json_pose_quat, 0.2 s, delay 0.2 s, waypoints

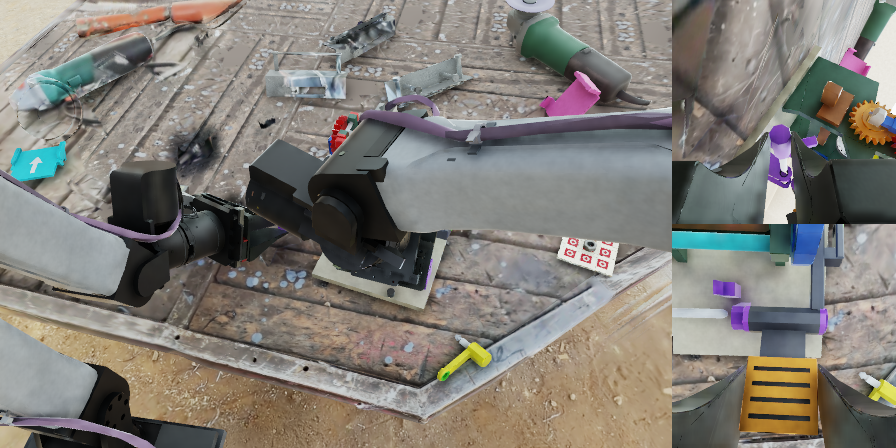R 232 17 91, 62 -17 -77, -21 -98 5, 48. L 306 184 46, 74 -43 -51, 52 -13 85, 15. Camera -82 1 558, 61 15 -78, 15 -99 -8
{"right": {"position": [0.232, 0.017, 0.091], "rotation": [0.059, 0.935, -0.092, 0.337], "gripper": 0.048}, "left": {"position": [0.306, 0.184, 0.046], "rotation": [0.445, 0.720, 0.489, 0.212], "gripper": 0.015}}

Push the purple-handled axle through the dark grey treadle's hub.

{"right": {"position": [0.232, 0.020, 0.089], "rotation": [0.056, 0.936, -0.088, 0.335], "gripper": 0.005}, "left": {"rotation": [0.447, 0.720, 0.486, 0.211], "gripper": 0.000}}
